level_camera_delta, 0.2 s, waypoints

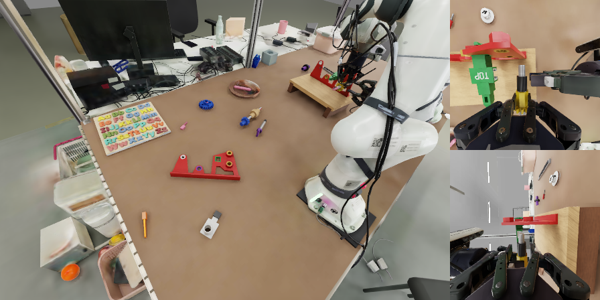R 729 497 919, -51 4 86, 2 100 -4, 46. L 673 493 920, 4 100 -4, 50 -6 -86, 29. Camera 669, 5 76 65, 100 -7 0

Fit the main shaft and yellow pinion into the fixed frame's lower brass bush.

R489501509500500500499 L500500500500500500471
